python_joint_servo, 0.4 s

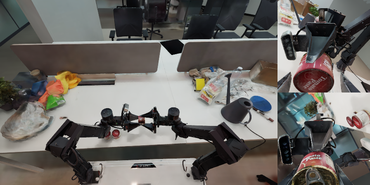R joints 29 87 30 49 -53 112, 248 -2 179, 11 99 -9, -52 -2 -86, 52. L joints -25 93 30 61 64 -26, 245 15 178, 0 -100 -1, -86 -1 51, 69. Camera -98 33 835, 65 -3 -76, -3 -100 1
right.servo_j([0.514, 1.522, 0.526, 0.847, -0.933, 1.958])
right.gripper.move(0.052)
left.servo_j([-0.438, 1.625, 0.520, 1.060, 1.120, -0.458])
left.gripper.move(0.069)

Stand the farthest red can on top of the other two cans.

right.servo_j([0.514, 1.522, 0.526, 0.847, -0.933, 1.957])
right.gripper.move(0.011)
left.servo_j([-0.467, 1.642, 0.546, 1.056, 1.080, -0.461])
left.gripper.move(0.030)
